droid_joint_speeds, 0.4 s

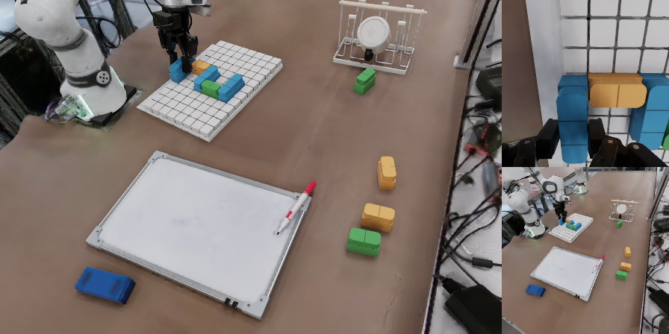R joints 26 -17 24 -170 -2 141 -30, 195 171 68, -5 -26 -97, 99 -16 0, 30. Camera 878 -592 740, -35 54 -77, 90 42 -11

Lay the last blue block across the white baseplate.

[-0.01, 0.02, 0.00, 0.00, -0.01, 0.02, 0.01, 1.00]
